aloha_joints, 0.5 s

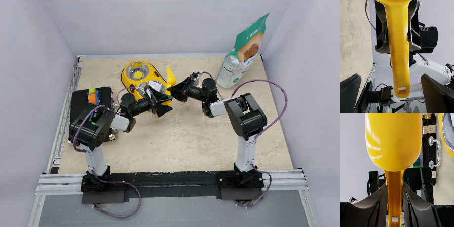R joints 22 115 53 59 -42 93, 390 3 168, 44 90 -5, -9 -1 -100, 20. L joints -25 108 38 69 41 -90, 328 7 160, 43 -90 -2, 2 -2 100, 85. Camera -158 4 979, 46 0 -89, -2 -100 -1
[-0.428, 1.883, 0.658, 1.200, 0.709, -1.564, 1.00, 0.390, 2.006, 0.928, 1.026, -0.739, 1.615, 0.24]

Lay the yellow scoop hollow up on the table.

[-0.434, 1.880, 0.651, 1.225, 0.700, -1.577, 1.00, 0.383, 2.013, 0.905, 1.107, -0.774, 1.589, 0.00]
